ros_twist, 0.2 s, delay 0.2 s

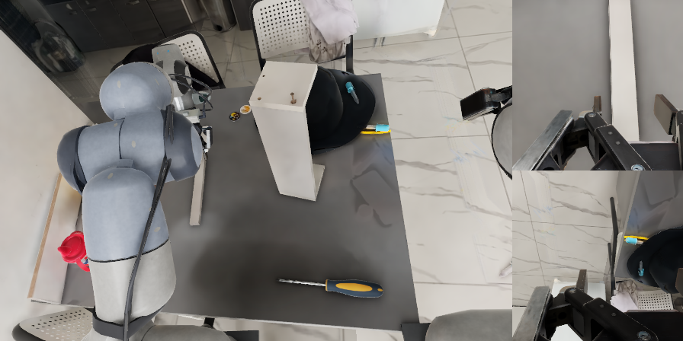R 346 -323 385, 45 0 -90, 1 100 0, 88. L 579 347 44, -52 1 -85, 2 100 0, 56. Camera -12 -15 868, 52 17 -83, -2 -98 -21

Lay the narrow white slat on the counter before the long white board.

right_twist: {linear: {x: 0.000, y: 0.000, z: 0.000}, angular: {x: 0.00, y: 0.00, z: 0.00}}
right_gripper: {position: 0.088}
left_twist: {linear: {x: -0.001, y: -0.002, z: -0.023}, angular: {x: 0.00, y: 0.00, z: 0.00}}
left_gripper: {position: 0.056}
